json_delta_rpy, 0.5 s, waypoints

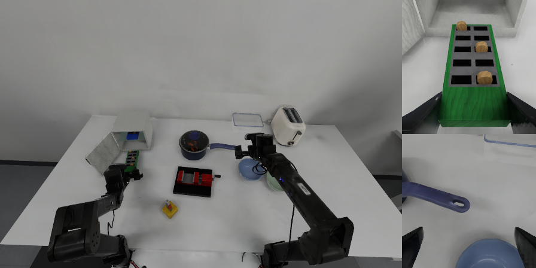R 426 -225 184, 74 13 -66, 18 -98 0, 87. L 364 370 48, 87 11 -49, 13 -99 0, 58. Camera -80 8 824, 68 -1 -73, 3 -100 3

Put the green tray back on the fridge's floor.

{"right": {"position": {"x": 0.0, "y": 0.0, "z": 0.2}, "grip": 1.00}, "left": {"position": {"x": 128.6, "y": 17.1, "z": 3.8}, "rotation": {"roll": -0.1, "pitch": -0.3, "yaw": -1.3}, "grip": 0.53}}
